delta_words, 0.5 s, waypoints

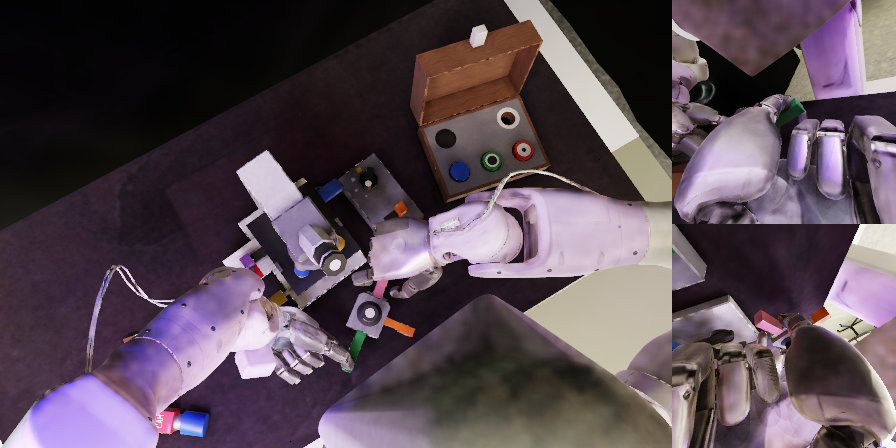R 75 864 78, -10 97 -21, 92 1 -39, 32, tips -57 -74 198, -51 -110 196, -28 -76 100, -9 -79 93, 10 -87 83. L 19 867 -48, 79 6 -62, -13 99 -7, 20, tips -47 82 195, -47 111 195, -23 75 103, -3 77 97, 16 85 87. Camera 952, 0 98 20, 100 0 0

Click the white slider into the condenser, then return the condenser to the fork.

R right 3 up 28 away 8 tipaway 0 open 3t500500500 L tipaway 0 close 15t500499500i500500500
